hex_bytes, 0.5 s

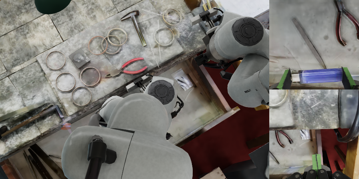R 224 1236 395, -9 98 15, 87 1 49, 0. L 65 1381 227, -1 100 -3, 83 2 56, 84. Camera 1275, 0 97 23, 100 0 0

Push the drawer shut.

77969F92E7FD7EA7F2FFF95F60861B8127D8806802
